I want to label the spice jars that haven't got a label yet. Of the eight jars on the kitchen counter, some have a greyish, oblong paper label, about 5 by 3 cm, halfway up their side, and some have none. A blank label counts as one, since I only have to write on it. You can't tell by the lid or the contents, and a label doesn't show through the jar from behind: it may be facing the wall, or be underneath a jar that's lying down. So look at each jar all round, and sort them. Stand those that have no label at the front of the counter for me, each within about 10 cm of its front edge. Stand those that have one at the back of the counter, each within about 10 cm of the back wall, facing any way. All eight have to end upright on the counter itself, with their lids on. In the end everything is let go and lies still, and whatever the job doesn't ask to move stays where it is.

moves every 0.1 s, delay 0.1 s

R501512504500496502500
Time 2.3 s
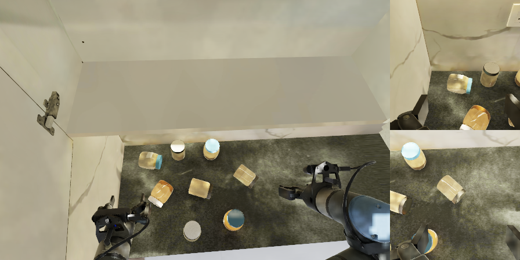C559 R589677301497589546600501504087 L453675293494555584600500508087

R502525508500493503500
R504545514501488505500
R504554516502485506500
R506563519503482508500
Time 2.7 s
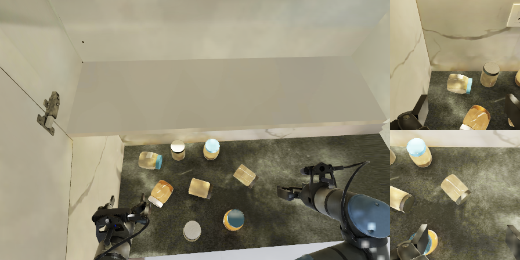C559 R590687304489588546599505515087 L453675293494555584600500508087

R506563519503482508500
R506565520504482508500
R506564519505482508500
R506565520506482508500
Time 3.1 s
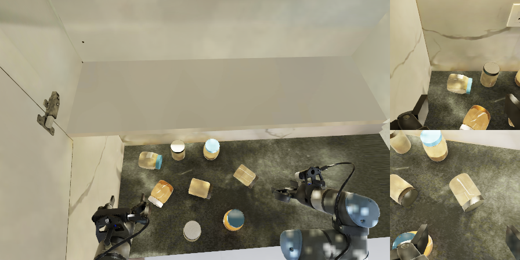C559 R592713312467583545591514540087 L453675293494555584600500508087

R506565520506483508500
R505565520507484508500
R506565519508484509500
R506563518509484509500
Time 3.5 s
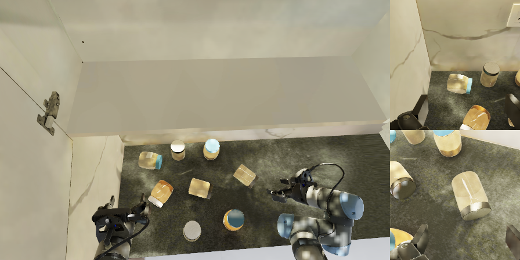C559 R594737319450575543578518560087 L453675293494555584600500508087

R506563518510485509500
R505551516508488507500
R504541513507491506500
R502520508504495503500
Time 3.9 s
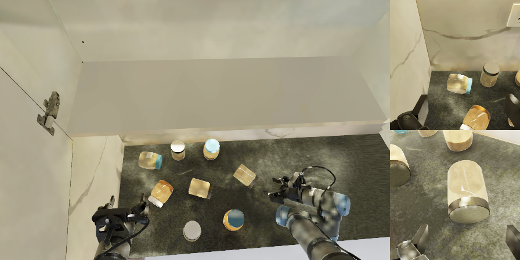C559 R596756325436565541565518573087 L453675293494555584600500508087

R501509503
hold
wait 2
R493507505
R486515510
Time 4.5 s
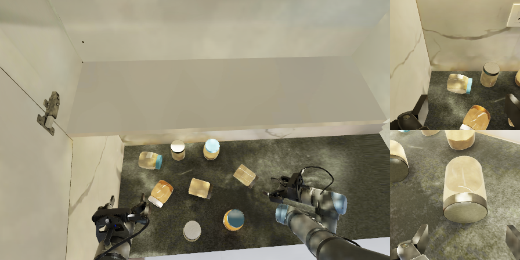C559 R596759326434563541564517575087 L453675293494555584600500508087

R477525515
R474529516
R476526515
R480520512
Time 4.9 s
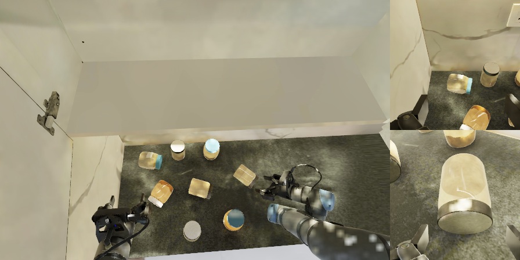C559 R587768332434563541564517575087 L453675293494555584600500508087

R487513508
R489510506
R494506504
R496503502
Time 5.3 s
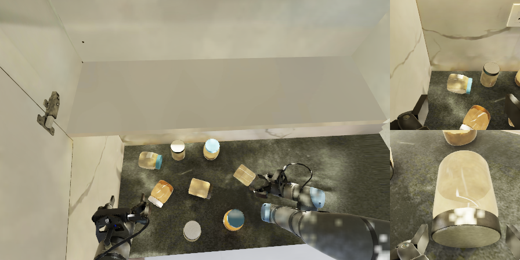C559 R583772334434563541564517575087 L453675293494555584600500508087

R500501500500500500469
R501499499500500500469
R501499499500500500471
R501500499500500500481
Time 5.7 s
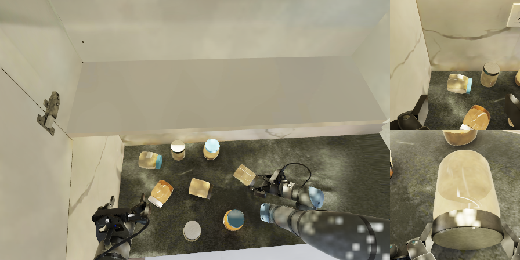C559 R584771335434563541564517575076 L453675293494555584600500508087

R497490499497501500481
R494480500494503501481
R478471503480509503490
R466470505469514505490
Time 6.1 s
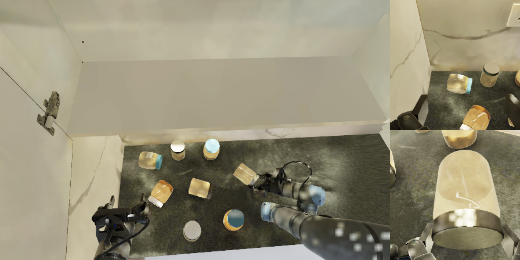C559 R581766334435566538567525570076 L453675293494555584600500508087

R454467508459519506490
R452468507457521505490
R450469508456524502490
R450469508456524500490
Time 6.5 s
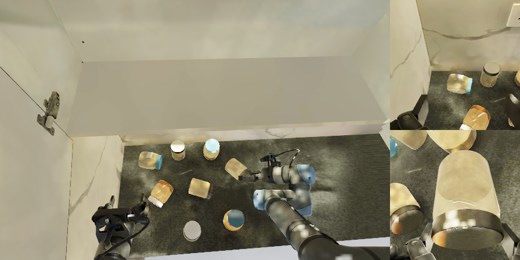C559 R564755337438577516577557528076 L453675293494555584600500508087

R450470508456525497490
R450470508456525496490
R450471507457526492490
R450472508457526491490
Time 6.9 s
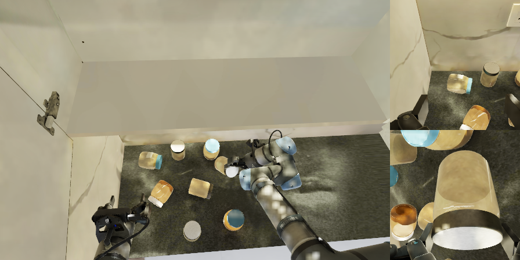C559 R546744340442581490579553469076 L453675293494555584600500508087

R450472508458526488490
R451473508458525486490
R459477506466520487490
R467482505473516489490
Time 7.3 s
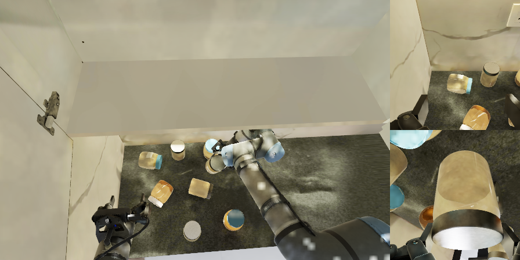C559 R531735343448579468570518431076 L453675293494555584600500508087

R482491502486508494490
R491496501494504497490
hold
hold
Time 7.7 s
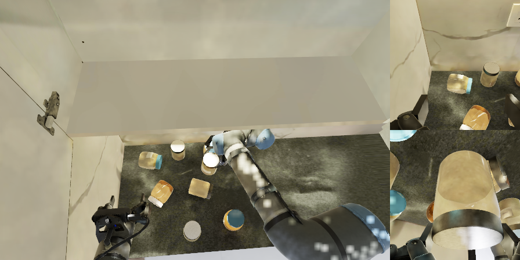C559 R525731344450577460563500422076 L453675293494555584600500508087

hold
hold
R510502505501507497490
R521505511501514494490
R537509520502525492490
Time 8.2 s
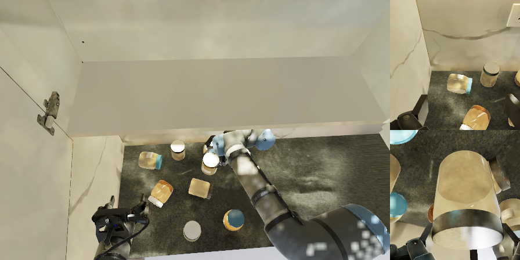C559 R528732346450579464556499417076 L453675293494555584600500508087

R545510526503531491490
R551511530504537492490
R551512531503538494490
R549513532503539498490
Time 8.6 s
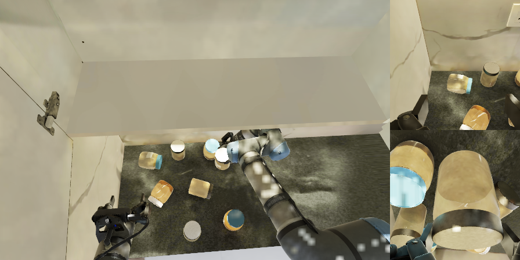C559 R542736354448584486523498403076 L453675293494555584600500508087

R548514534503539500490
R543516538503539504490
R540518541503539506490
R524524545502534508490
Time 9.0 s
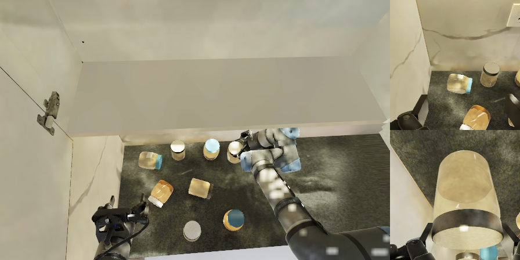C559 R561741369447583520468502405076 L453675293494555584600500508087

R512526546502529509490
R501528535501519507490
R501526523501512505490
R500522509500505502490
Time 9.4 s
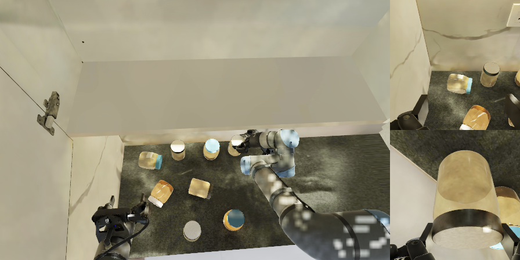C559 R564750382448577536443500418076 L453675293494555584600500508087

R500519504
R500511500
R500507500
R500504499500500500514
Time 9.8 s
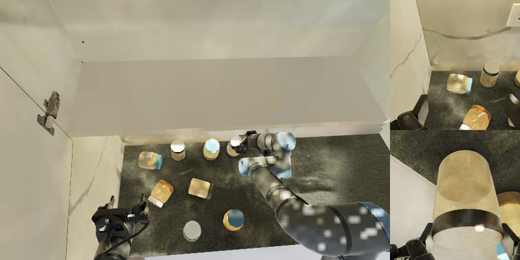C559 R563755383448577537441500419076 L453675293494555584600500508087

R500504499500500500512
R500503499500500500512
R500503500499500500505
R500503500
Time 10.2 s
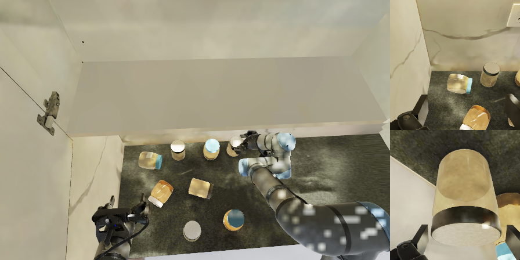C559 R563755383448577538441500419087 L453675293494555584600500508087

R500502500
hold
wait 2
R505490495499501499500
R509480490
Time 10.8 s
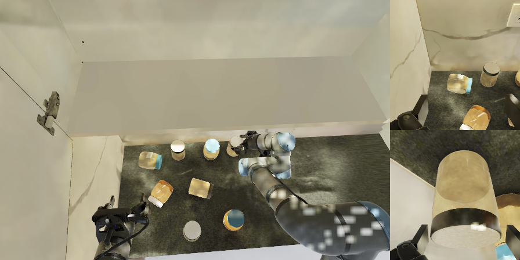C559 R564755383448577537441499419087 L453675293494555584600500508087

R492475487492510495500
R471479488485517491500
R451483489480525487500
R449485490481525487500
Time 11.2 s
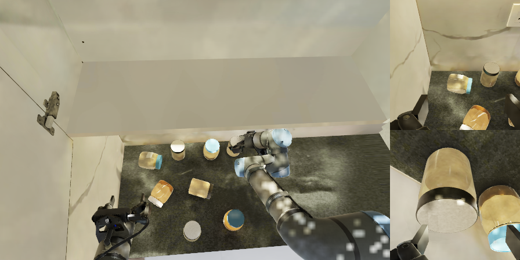C559 R558748379459585533430494429087 L453675293494555584600500508087

R447486491484527486500
R448486492486526486500
R456488493490522488500
R465491495492518490500
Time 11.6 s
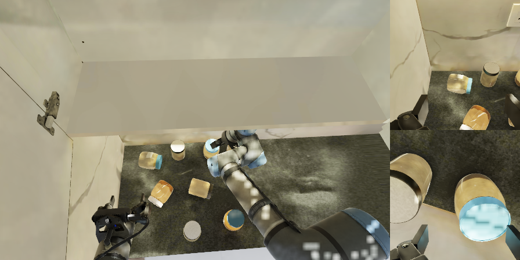C559 R539744376485596523410496456087 L453675293494555584600500508087

R482497497496510495500
R493498499498504498500
hold
hold
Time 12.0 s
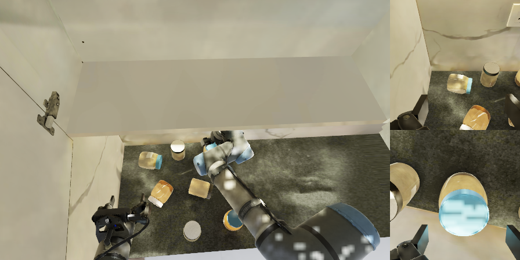C559 R533743375493598519406500467087 L453675293494555584600500508087

hold
hold
R500512503
R499526505
R499537506
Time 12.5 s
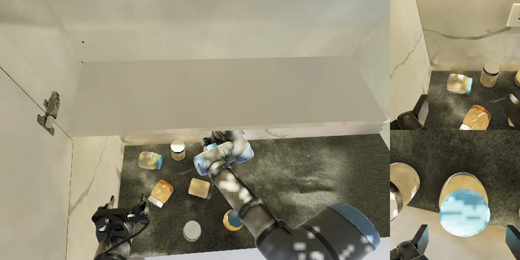C559 R533746376493598520405500467087 L453675293494555584600500508087

R499536505
R499528504
R499521503
R500512501
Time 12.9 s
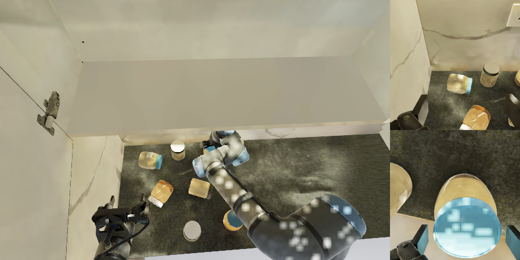C559 R532756377493598520405500467087 L453675293494555584600500508087

R500507501
R500502500500500500469
R500500499500500500469
R500499499500500500472
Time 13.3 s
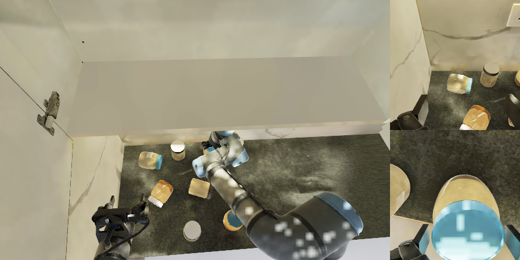C559 R532757378493598520405500467080 L453675293494555584600500508087

R501500499500500500481
R500491498500496499481
R501482497500492498481
R501478491498475496490
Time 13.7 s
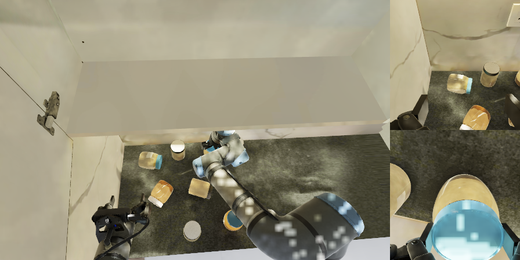C559 R532755377493598519407501463076 L453675293494555584600500508087

R502482487497461494490
R502486482495448494490
R503488481495446494490
R503489480495444496490
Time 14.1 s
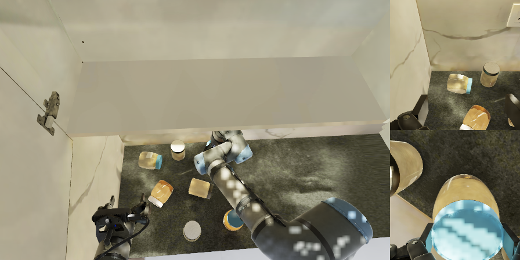C559 R533749371492599509442503419076 L453675293494555584600500508087

R504490480496444497490
R504490481496444500490
R503490481496444501490
R503491481496444503490
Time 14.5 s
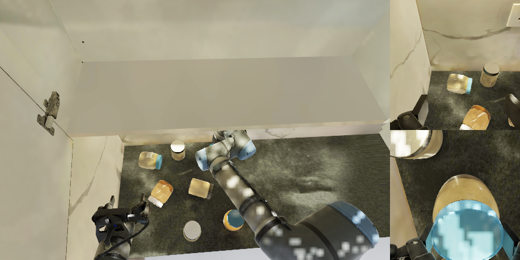C559 R534746364492600499501499400076 L453675293494555584600500508087

R503491480496444503490
R504492481496445505490
R503491481496446507490
R502493484497455507490
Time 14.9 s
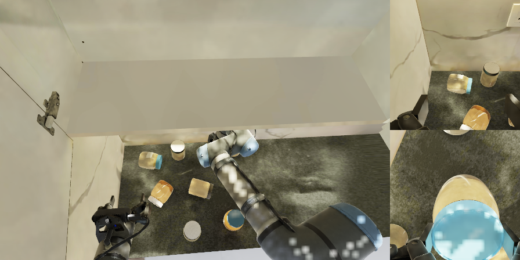C559 R535744357492599487566496425076 L453675293494555584600500508087

R502494487498464507490
R501497494499482504490
R500498498499493502490
hold
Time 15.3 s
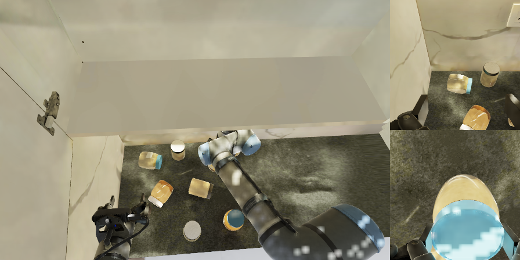C559 R536742353491598481590500456076 L453675293494555584600500508087

hold
hold
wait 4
R497501505501511498490
R494503510502522496490
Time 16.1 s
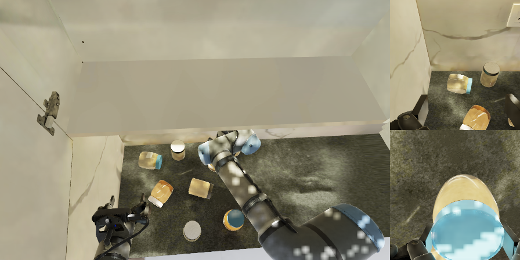C559 R536742353491598481589500454076 L453675293494555584600500508087

R489505518504540494490
R486507521504548494490
R484509523504556495490
R484509524504557497490
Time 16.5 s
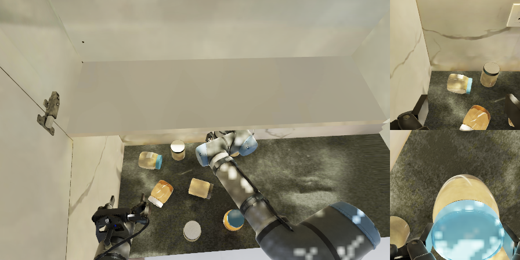C559 R532743360490599490557498418076 L453675293494555584600500508087

R484509524504558499490
R484510524504558500490
R484511524503557502490
R484511524503557504490
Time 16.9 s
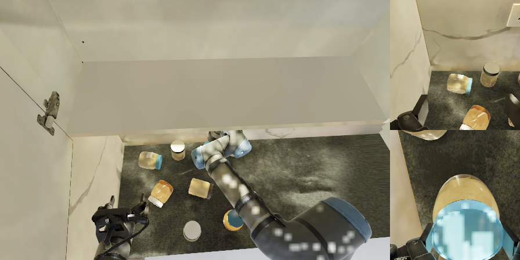C559 R527746369489599503486502401076 L453675293494555584600500508087

R485512523503553506490
R485513521503550506490
R489514515502537505490
R492515511501527504490
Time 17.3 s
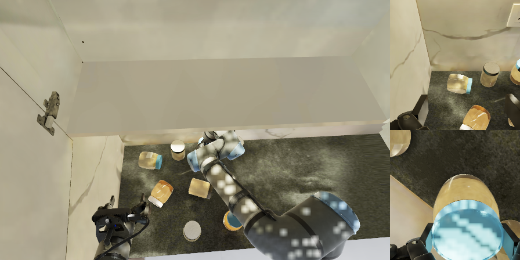C559 R521751378489598516424502435076 L453675293494555584600500508087

R497515505501512502490
R498515502500505501490
R499510499
R499506499
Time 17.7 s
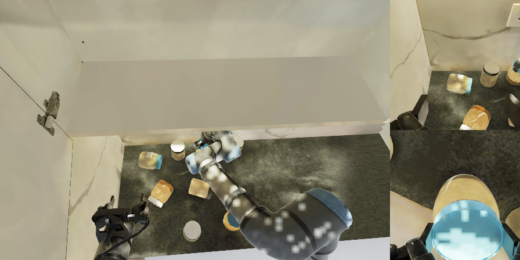C559 R520756380489598517417500444076 L453675293494555584600500508087

R499503499500500500514
R500503499500500500512
R500503499500500500512
R500502499500500500505
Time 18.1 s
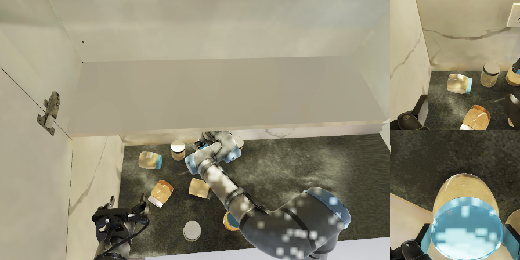C559 R520756380489598517417500444085 L453675293494555584600500508087

R500502499
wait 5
R498486497
R496473494500501500500
R472466491500507500500
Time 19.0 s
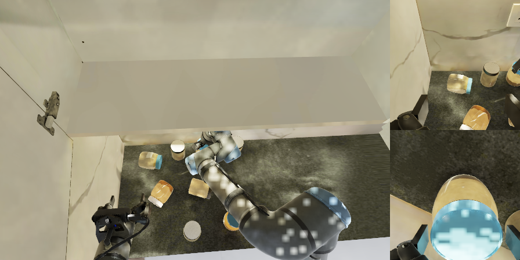C559 R520755379489598517417500444087 L453675293494555584600500508087

R449470490501512500500
R430478489500515500500
R430482489500515500500
R440487491500513500500
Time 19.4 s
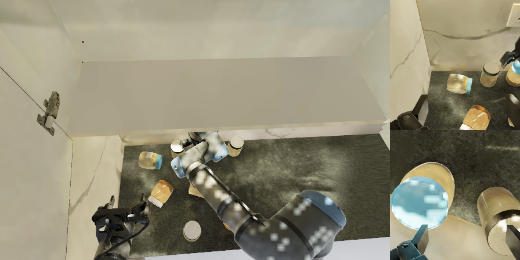C559 R499745375492598519409500459087 L453675293494555584600500508087

R452490492501510500500
R475494496500505500500
R489497499
hold
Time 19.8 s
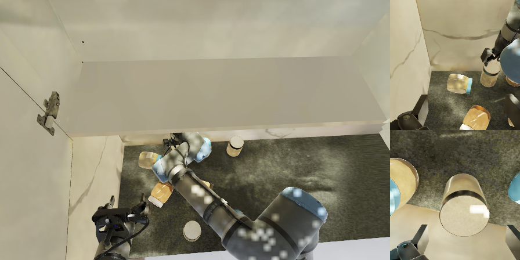C559 R487743373494598520406500467087 L453675293494555584600500508087

hold
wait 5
R500514502
R499527505
R498536506
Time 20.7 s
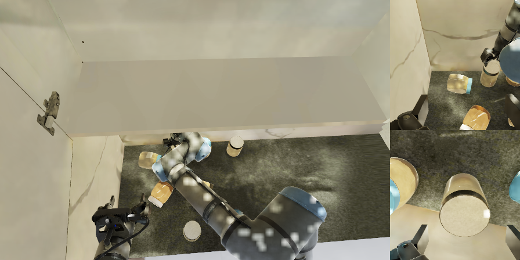C559 R487746374493598519406500467087 L453675293494555584600500508087

R498534506
R499526504
R499520503
R500510501
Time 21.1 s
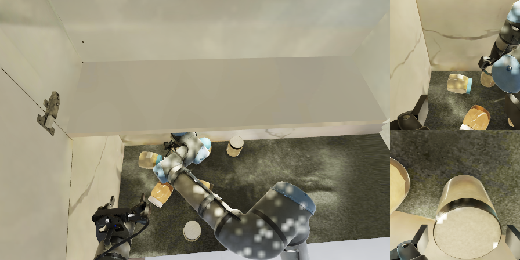C559 R486756376493598519406500467087 L453675293494555584600500508087

R500506501
R500500500500500500469
R500499499500500500469
R500498499500500500471
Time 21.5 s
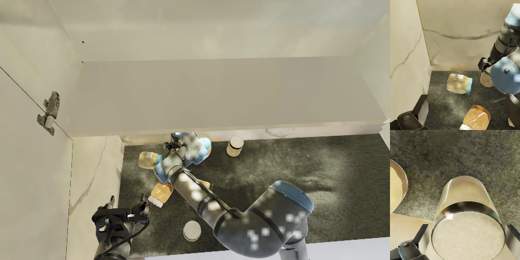C559 R486758376494598519406500467076 L453675293494555584600500508087

R500498499500500500481
R502489497500498500481
R504479495500496500481
R516475482499482498490
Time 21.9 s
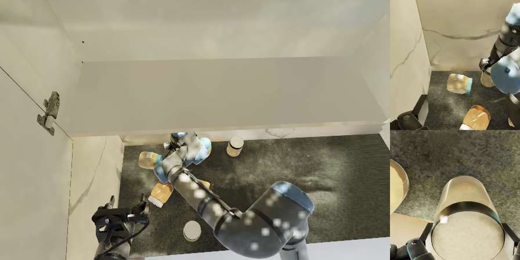C559 R487756375494598519406500466076 L453675293494555584600500508087

R528479471497470496490
R538486460496458495490
R539488458496455496490
R541491460497452497490
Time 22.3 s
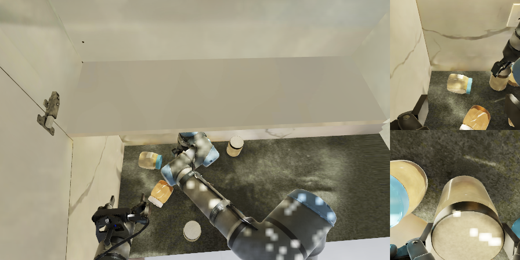C559 R496749365492599512426502433076 L453675293494555584600500508087

R542491465497451498490
R544491475497449499490
R544491481497448500490
R543491490497447502490
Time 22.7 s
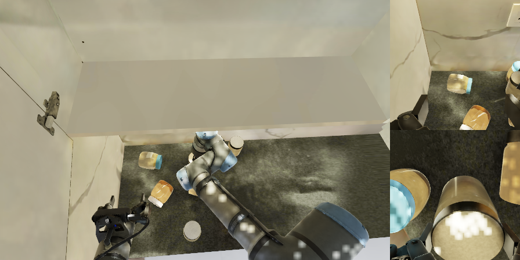C559 R512746353490599502481500402076 L453675293494555584600500508087

R543491494497447503490
R542491502498448505490
R541490506498449506490
R533492508499458507490
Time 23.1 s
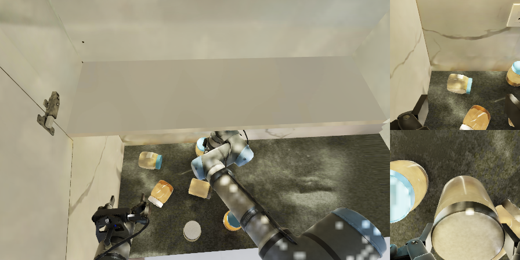C559 R529743351488599490553498415076 L453675293494555584600500508087

R527495507499466506490
R514498503499482503490
R506499502500493501490
hold
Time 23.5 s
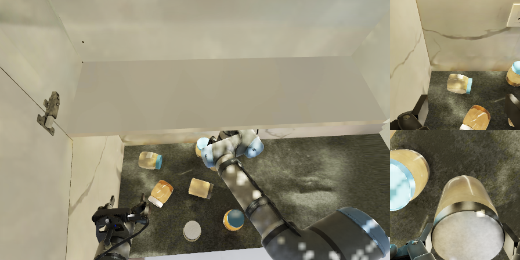C559 R536742353487598484576500435076 L453675293494555584600500508087

hold
hold
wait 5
R512502489
R523504479
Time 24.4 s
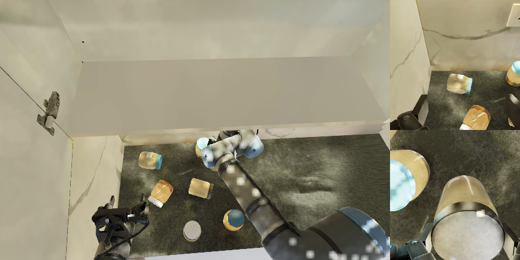C559 R536742353486598485575500434076 L453675293494555584600500508087

R541506462
R548507455
R553508445
R550508443
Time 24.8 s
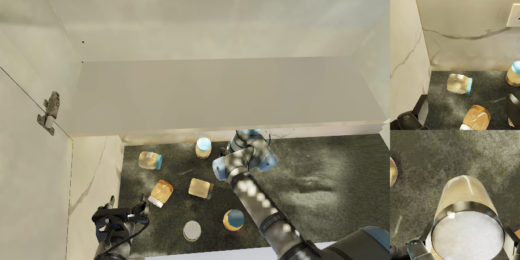C559 R552745337486598485575500434076 L453675293494555584600500508087

R547507438
R544507437
R541506434
R539506433
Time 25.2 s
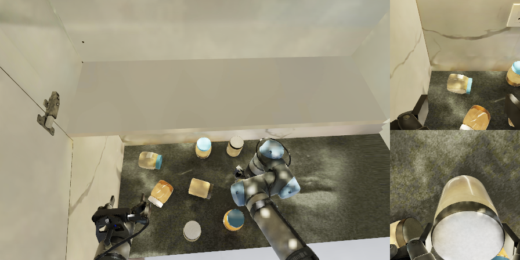C559 R568747313486598485575500434076 L453675293494555584600500508087

R537506431
R535507431
R533508434
R531510438
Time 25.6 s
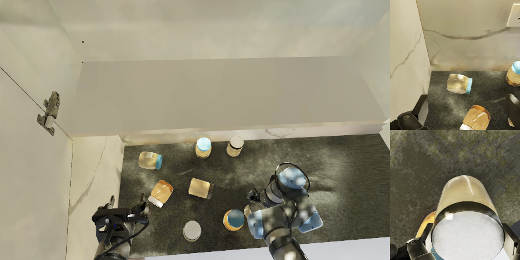C559 R579749291486598485575500434076 L453675293494555584600500508087

R524513454
R517515467
R508515485
R503515494
